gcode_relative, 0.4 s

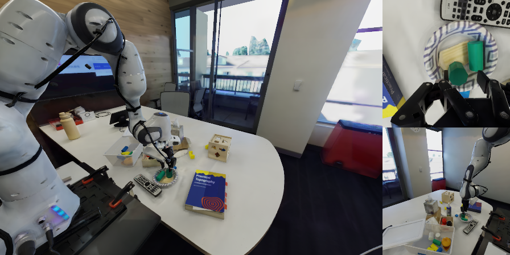R 445 -103 82, -1 1 -100, 1 100 1, 52. Camera -7 -537 643, 78 45 -43, 50 -87 -1

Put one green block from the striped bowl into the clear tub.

G91 G1 X-0.3 Y-0.2 Z0.2 A0.0 B0.0 C0.0 S53.2
